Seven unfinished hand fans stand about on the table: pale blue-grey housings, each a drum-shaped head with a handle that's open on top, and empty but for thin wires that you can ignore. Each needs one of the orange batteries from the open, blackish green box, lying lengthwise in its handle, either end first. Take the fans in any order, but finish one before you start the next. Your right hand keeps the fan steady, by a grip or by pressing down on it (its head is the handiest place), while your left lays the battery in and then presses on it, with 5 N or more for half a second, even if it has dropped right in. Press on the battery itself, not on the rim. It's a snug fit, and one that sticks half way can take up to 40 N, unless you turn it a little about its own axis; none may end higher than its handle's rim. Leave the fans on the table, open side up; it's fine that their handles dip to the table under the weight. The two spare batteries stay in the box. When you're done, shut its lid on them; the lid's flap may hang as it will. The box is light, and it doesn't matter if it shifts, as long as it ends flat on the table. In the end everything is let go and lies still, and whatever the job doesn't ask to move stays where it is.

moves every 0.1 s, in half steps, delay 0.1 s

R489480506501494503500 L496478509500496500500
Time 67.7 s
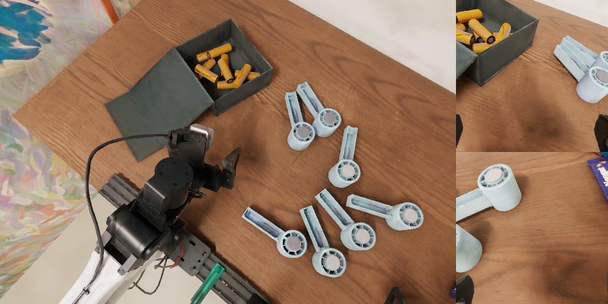C571 R589649226540556573579519442096 L494637303545541579589477461095

R476460509501488507500 L493456516500492500500
R439438523496472527495 L497440556488480508495
R408414537496460547495 L503422594480470511495
R377424547490446566490 L510450632458458520490
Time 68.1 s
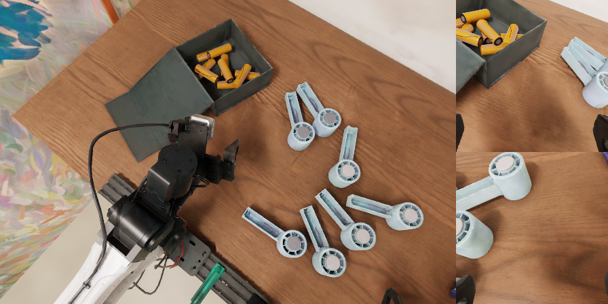C571 R583646227529564572582523447093 L493634308538548579592479468092

R360438552485438577490 L509474654445450523490
R366466558484440574490 L517486664440446521490
R378482561486444569490 L522490664440446516490
R418504555494464548490 L530486656446446508490
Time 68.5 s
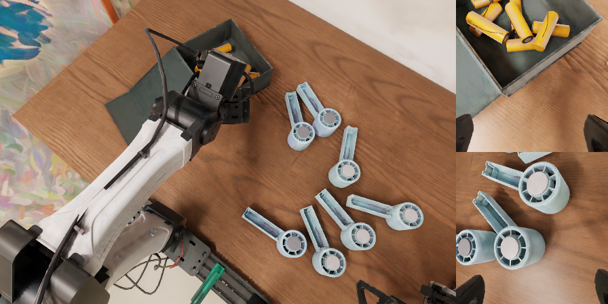C571 R564642233482577562582547466078 L497635331509582557600492496077

R452516548499482530490 L536484653451446502490
R475512535503492517490 L531496635460450495490
R483516519501498512490 L528508623469452490490
R488510508500498509490 L520524582481466489490
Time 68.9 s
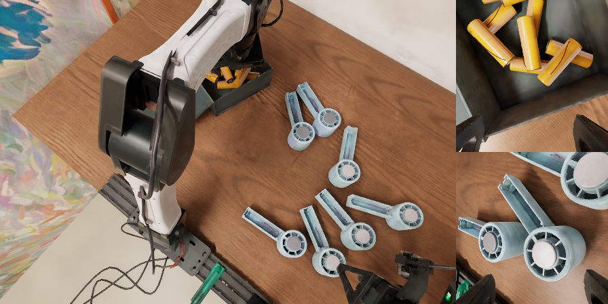C571 R558646241464575556577557473063 L501637353491596525597504522062

R489500504502498505490 L516536551493476490490
R492496503502498505490 L512530523500486491490
R492496503503498503490 L508520512501492494490
R492496503503500503490 L502512510502494495490
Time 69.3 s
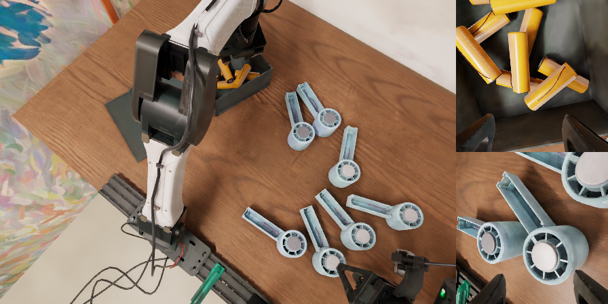C571 R557647241463574556576558473048 L503643360491598517594503533047

R494496504503500503490 L498512504499496497490
R495494502503500503490 L497510501498496499494
R497494503503498503490 L497508501
R497494503504498502490 L497508501
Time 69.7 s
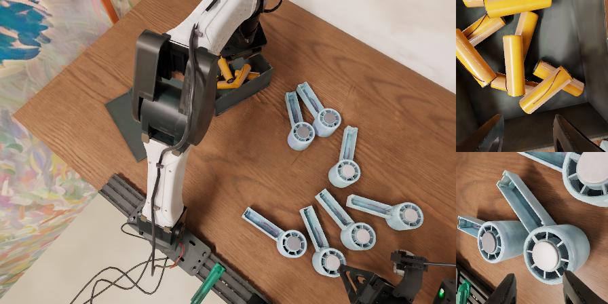C571 R557648241463574556576559472033 L504643361492598518594502533035

R496494505504498502490 L497508501
R496494505504498502490 L497508501
R497494503504500502490 L497508501
R497494503504500502490 L497508501
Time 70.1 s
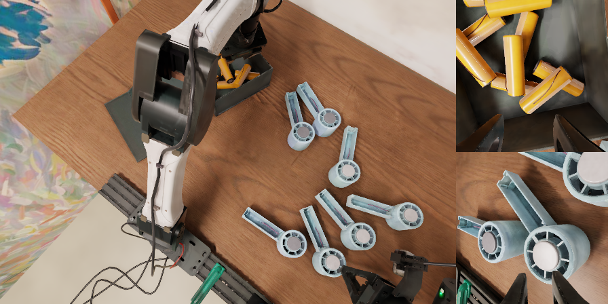C571 R557648241463574555576559472017 L504643361492598518594502534035

R497494503504500502492 L497506501
R497494503504500502495 L499506502
R497494503504500502495 L499506502
R497494503 L500504500
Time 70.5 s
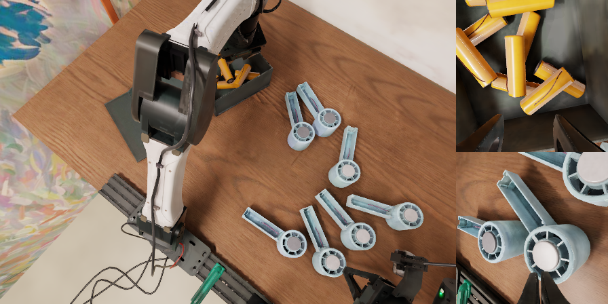C571 R557648241463574555576559472002 L503644361491598518594502535035

R497494503
R497494503
R497496503
R497498501
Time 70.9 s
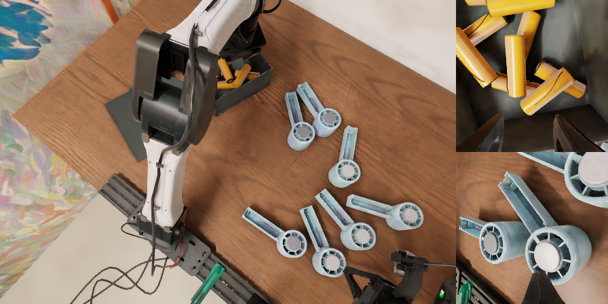C571 R556647241463574556576559473000 L503644361491598518594502535035

hold
hold
L495510506
L490518513
L475538521
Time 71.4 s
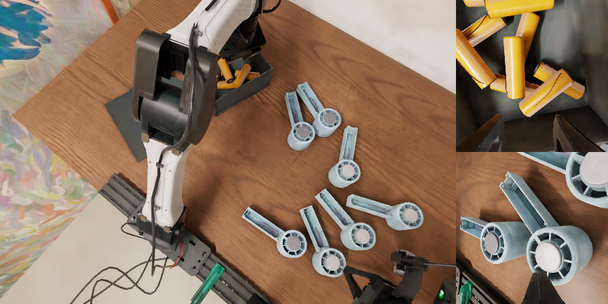C571 R556647241463573557576559473000 L503644362492598518594501535035

L465554528
L467562524497502503500
L472566518
L488560508497504501500
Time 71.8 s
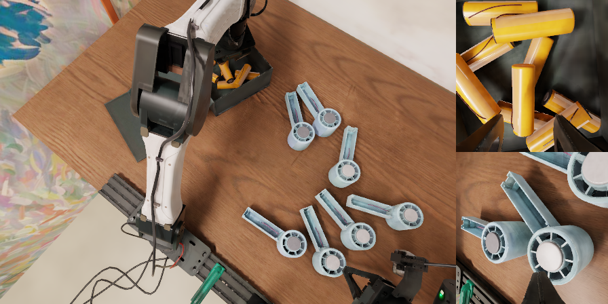C571 R556647241462573557576560473000 L498653367492598518592501538035

L496554500497506501500
L500542496497506501500
L500534496497506501500
L500524496
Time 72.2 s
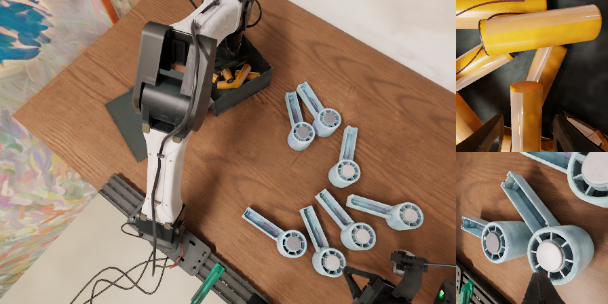C571 R556647241462573557576560473000 L496662368492598518592501538035

L501516498
L501508498
L501504498
L501502498499504502495
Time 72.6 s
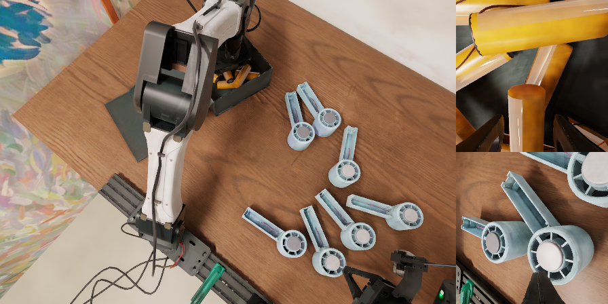C571 R556647241462573557576560473000 L496665367492598517593501538035

L502502501499504502495
L502500501499504502490
L502500501499504502490
L502498501500504500490
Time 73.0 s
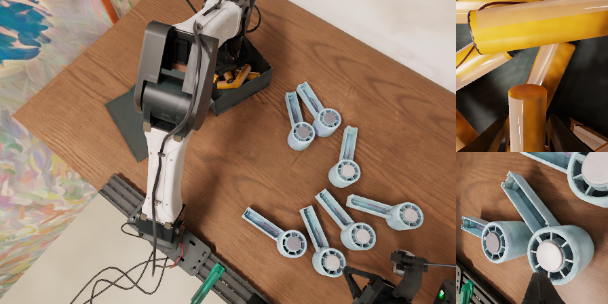C571 R556647241462573557576560473000 L496665367492598517593501538025

L502498501500504500490
L502498501500504500490
L502498501500504500495
L502498501500504500495
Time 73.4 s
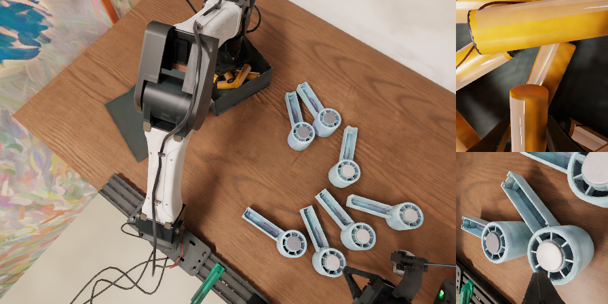C571 R556647241462573557576560473000 L496665367492598517593501538021

L504470506503504499495
L504442511507504499505
L506396511510504498500
L508354517514504498500
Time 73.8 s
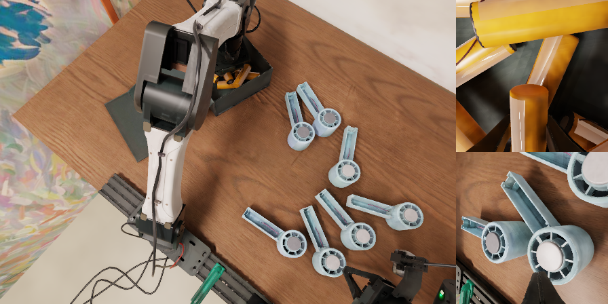C571 R556647241462573557576560473000 L496664365491599514593503536021

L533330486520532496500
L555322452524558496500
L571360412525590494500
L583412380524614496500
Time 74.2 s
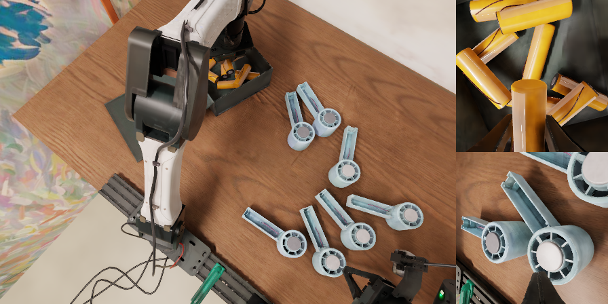C571 R556647241462573557576560473000 L499645361494598519598502522019

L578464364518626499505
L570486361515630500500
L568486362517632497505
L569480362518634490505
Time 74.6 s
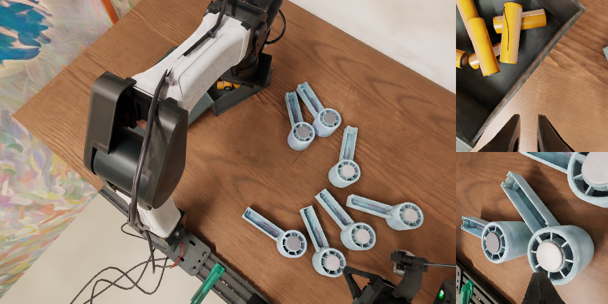C571 R556647241462573557576560473000 L510640340510596526593501462011

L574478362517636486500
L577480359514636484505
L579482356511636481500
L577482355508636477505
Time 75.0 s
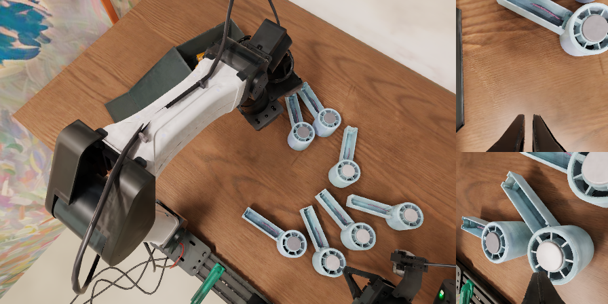C571 R556647241462573557576560473000 L519640319530594517549500413005

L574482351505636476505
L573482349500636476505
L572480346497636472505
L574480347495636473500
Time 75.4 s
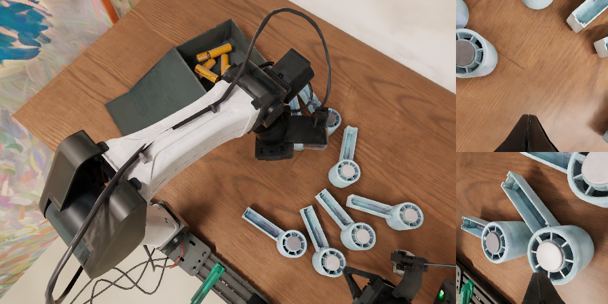C571 R556647241462573557576560473000 L530640296540591490484496401000

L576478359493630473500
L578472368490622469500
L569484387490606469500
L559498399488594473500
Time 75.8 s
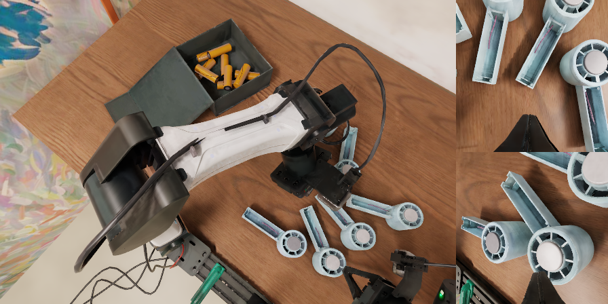C571 R556647241462573557576560473000 L540642275528587460427493433000

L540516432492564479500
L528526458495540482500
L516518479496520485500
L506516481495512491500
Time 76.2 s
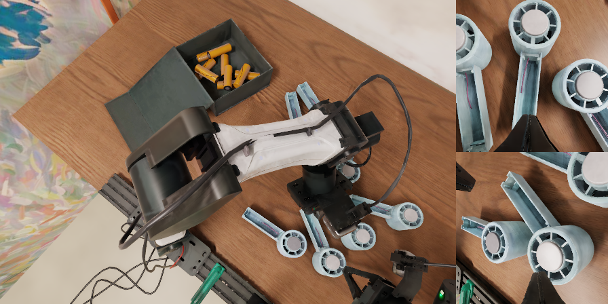C571 R556647241462573557576560473000 L545647266520584449409497459000

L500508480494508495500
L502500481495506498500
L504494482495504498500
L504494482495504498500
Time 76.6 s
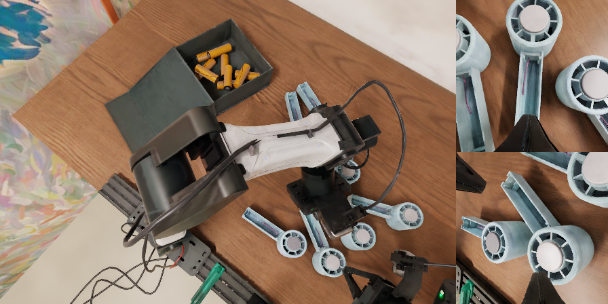C571 R556647241462573557576560473000 L545649266520584449408498462000

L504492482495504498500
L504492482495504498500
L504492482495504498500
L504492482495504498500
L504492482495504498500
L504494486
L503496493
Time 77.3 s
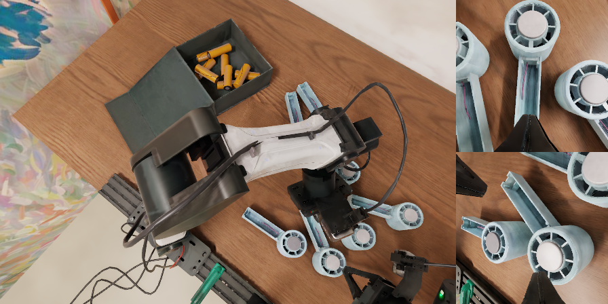C571 R556647241462573557576560473000 L546649264519583448407498463000

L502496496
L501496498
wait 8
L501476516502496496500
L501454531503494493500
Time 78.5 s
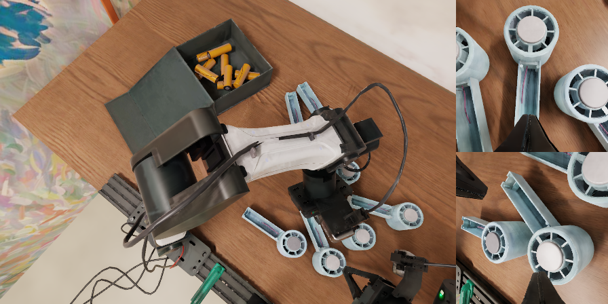C571 R556647241462573557576560473000 L546649264519582447407498463000

L484436565510488493514
L469424596517484492506
L442432627525480494500
L425448646532480497500
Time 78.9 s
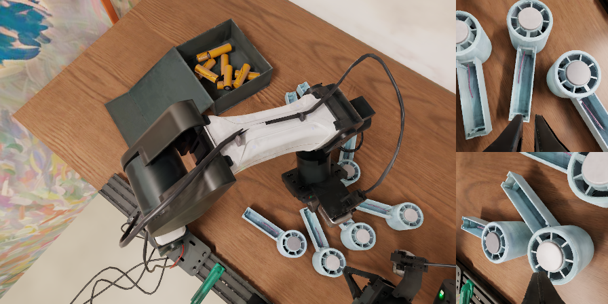C571 R556647241462573557576560473000 L541641272521583448410496457006

L408474654534480507508
L403490654534482513508
L401496650533484515509
L399498649531484519505
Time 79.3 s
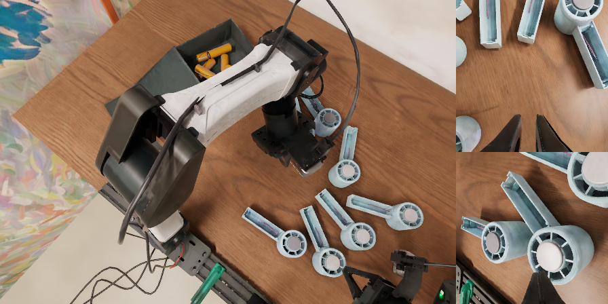C571 R556647241462573557576560473000 L528637295525588461417499444012

L395502648528484521507
L393502649526482525505
L393498649526482525507
L392498646523480526505
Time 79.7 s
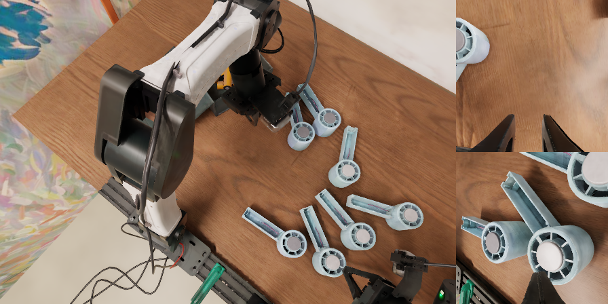C571 R556647241462573557576560473000 L513636318523594475425500433020

L390498645522480528507
L390498645520478529505
L396500637517478530506
L399504630517480530500
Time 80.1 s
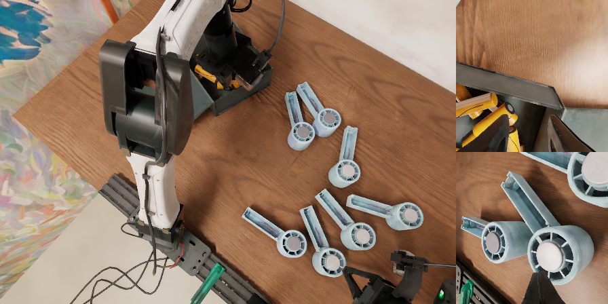C571 R556647241462573557576560473000 L498635342516598487435500424029

L409514612514482526500
L418522599512484523500
L438538568507490519500
L455548545504494515500
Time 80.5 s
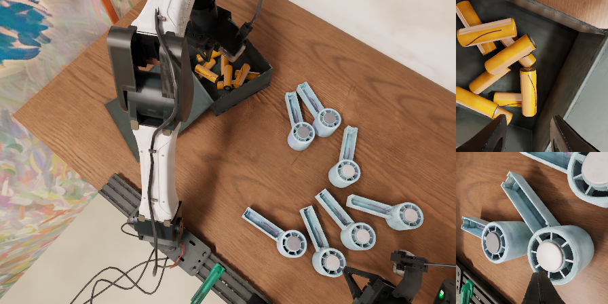C571 R556647241462573557576560473000 L488638360508599494442500419031

L469540525503496512500
L474532514501496512500
L474526504498496510500
L473520501496496509500
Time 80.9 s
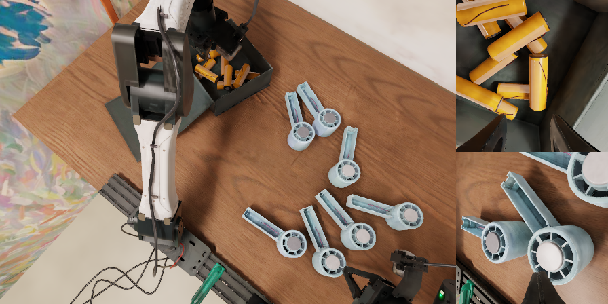C571 R556647241462573557576560473000 L486643364506600497442501418031

L473518501496496509500
L473518501496496509500
L475516502498496510500
L475514502498496510500
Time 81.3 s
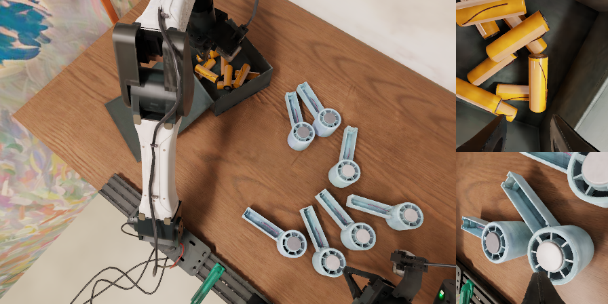C571 R556647241462573557576560473000 L486643364506600496442501418031

L473512501498496510500
L475512502498496510500
L475512502498496508500
L475512502498496508500
L476512500498496508500
L476512500498496508500
L476512500497496507500
L476510500498496508500
L475510502498496508500
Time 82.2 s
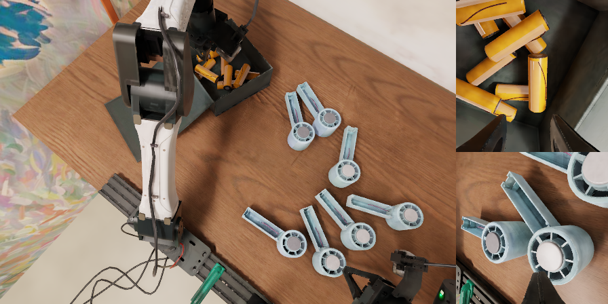C571 R556647241462573557576560473000 L486644364506600496442500418031

L476510500498496508500
L476510500498496508500
L476510500498496508500
L476510500498496508500
L476510500498496508500
L478508501498496508500
L484506501499498506500
L491504500
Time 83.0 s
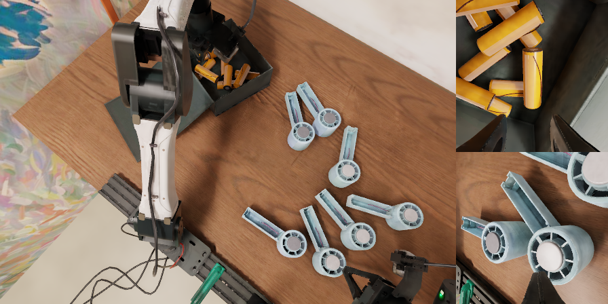C571 R556647241462573557576560473000 L484644364503600496443499418031

L496504500
L496504500
L497504501
L510512498493500501500
L524520496488502501500
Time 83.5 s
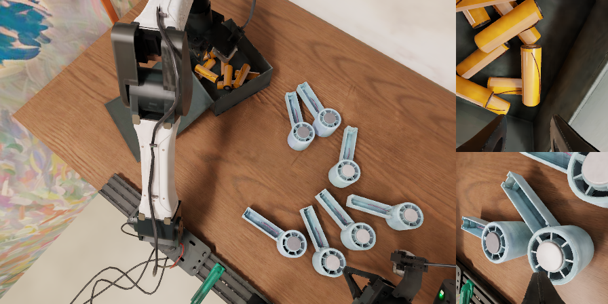C571 R556647241462573557576560473000 L483645364502600496443498418031

L530544496481500502500
L530554496480500504500
L529542498486500502500
L522536499492498503500
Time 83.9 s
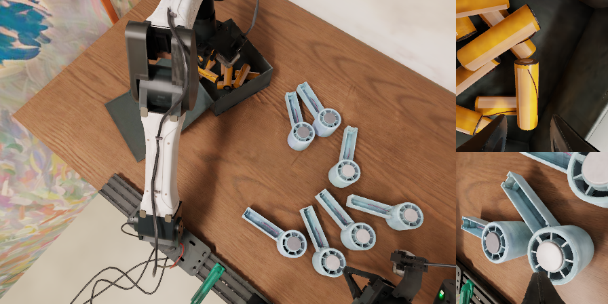C571 R556647241462573557576560473000 L485653363500599485443488419031

L514528502
L512528503500498500500
L511532494
L510528492
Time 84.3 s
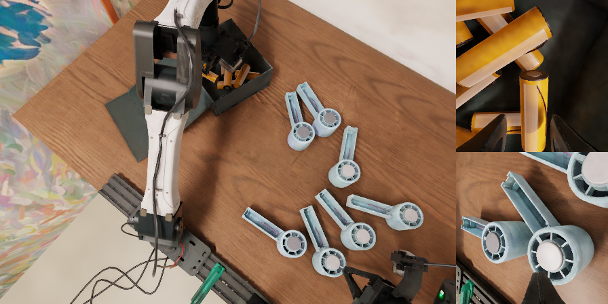C571 R556647241462573557576560473000 L486658363500599483444486419031

L510528492
L510524492
L510522493
L511518494
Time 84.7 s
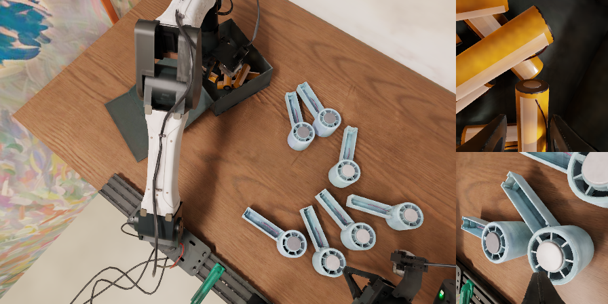C571 R556647241462573557576560473000 L486662362500598482444485419031

L511514494
L511514494
L511512494
L511508494
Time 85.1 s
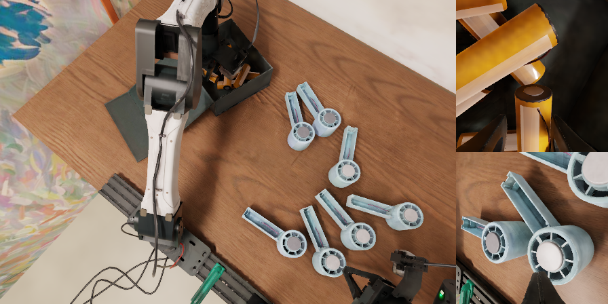C571 R556647241462573557576560473000 L486664362500598482444485419031

L511504496497500501495
L511504496497500501495
L511504501498500499490
L509504500500500500490
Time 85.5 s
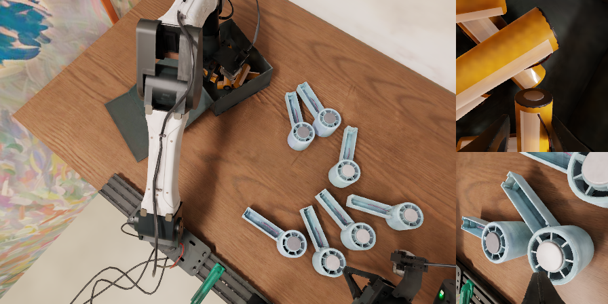C571 R556647241462573557576560473000 L486664362500598482444484419025

L508502502500500500490
L508502502500500500490
L508502502500500500495
L508502502500500500495
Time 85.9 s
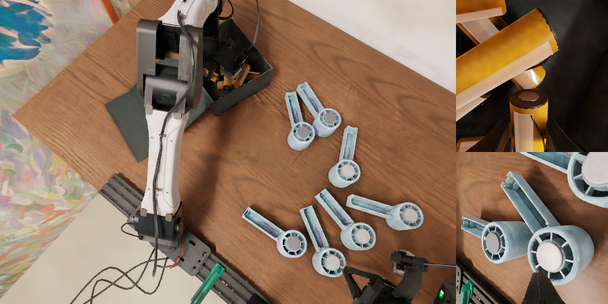C571 R556647241462573557576560473000 L486665362499598481444484419021

L508502502500500500495
L508502502500500500505
L508502502
L508502502
L508502502
L506502501
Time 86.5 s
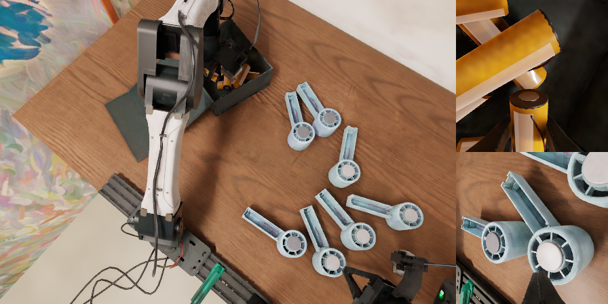C571 R556647241462573557576560473000 L486665362499598482444484419021

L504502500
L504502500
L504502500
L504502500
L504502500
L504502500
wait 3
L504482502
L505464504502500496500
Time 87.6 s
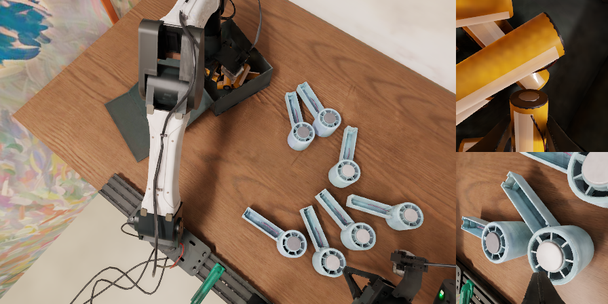C571 R556647241462573557576560473000 L487665362499598481444484419021

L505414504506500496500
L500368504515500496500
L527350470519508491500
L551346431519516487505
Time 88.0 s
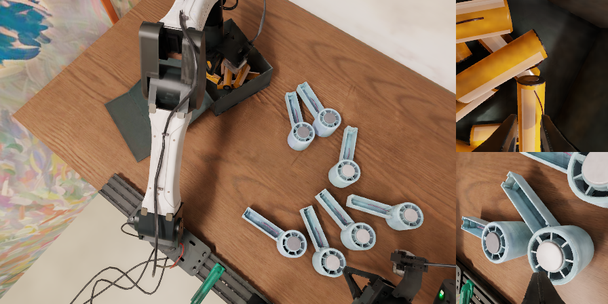C571 R556647241462573557576560473000 L489656361500598480443483419016

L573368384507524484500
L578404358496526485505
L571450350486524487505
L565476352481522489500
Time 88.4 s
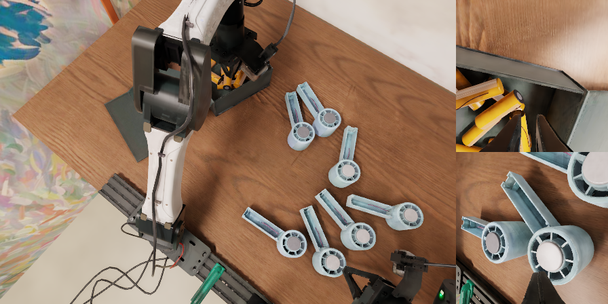C571 R556647241462573557576560473000 L502640344504598480432488428010

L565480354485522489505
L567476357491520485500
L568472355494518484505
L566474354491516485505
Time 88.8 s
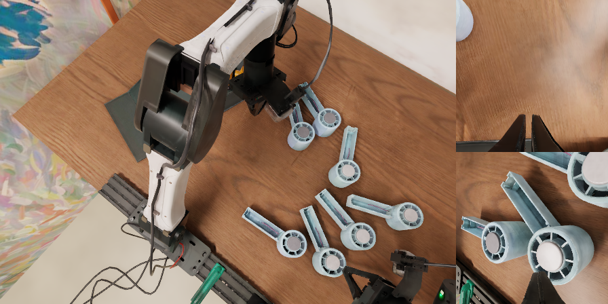C571 R556647241462573557576560473000 L516641319503595468420483442003

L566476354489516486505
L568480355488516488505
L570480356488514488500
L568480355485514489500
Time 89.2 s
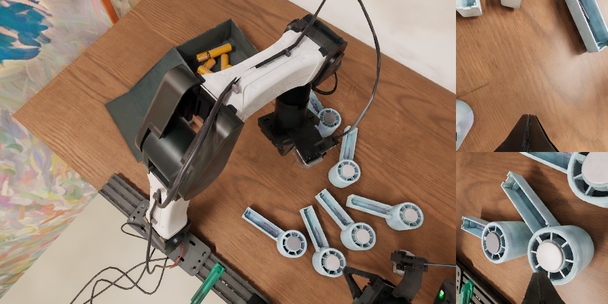C571 R556647241462573557576560473000 L529641295502592461411484457000

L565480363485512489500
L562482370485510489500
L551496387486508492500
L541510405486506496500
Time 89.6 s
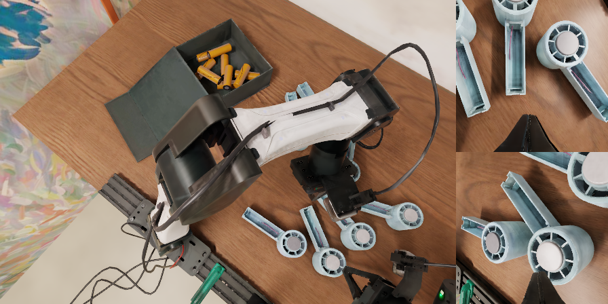C571 R556647241462573557576560473000 L543640272501589454405486471000

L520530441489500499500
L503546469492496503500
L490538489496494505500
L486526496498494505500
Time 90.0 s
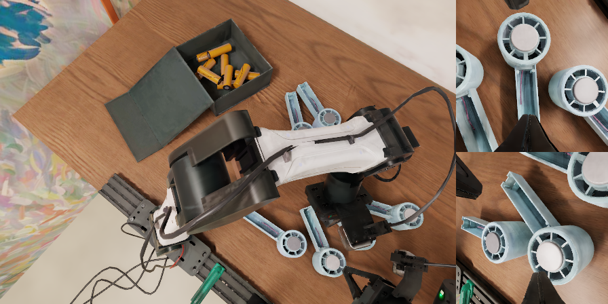C571 R556647241462573557576560473000 L549646262502587450404488475000

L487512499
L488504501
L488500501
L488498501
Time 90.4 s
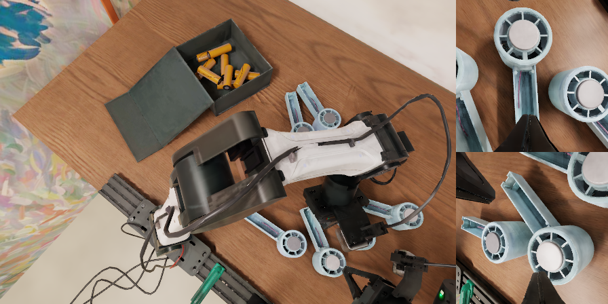C571 R556647241462573557576560473000 L548648261501586450404486475000

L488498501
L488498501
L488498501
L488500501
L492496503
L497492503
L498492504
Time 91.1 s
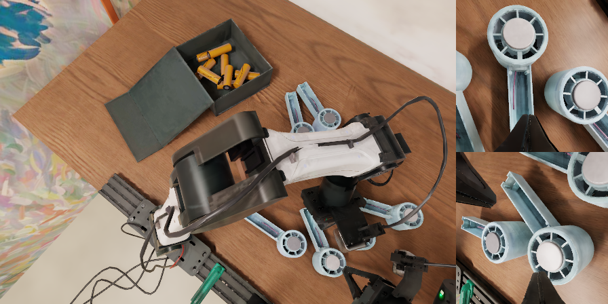C571 R556647241462573557576560473000 L547649261499586449405484474000

L498492504
L498492504
L498468519502496492500
L498446534503492488500
L479428565507474490514
L464414593513454491506
L452426625519422493500
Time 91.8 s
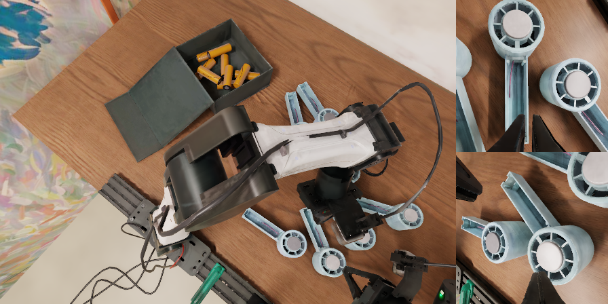C571 R556647241462573557576560473000 L545645266504586449407484467007

L435448642522398499500
L424476648520382509508
L421488644517376516508
L420492642512372521509
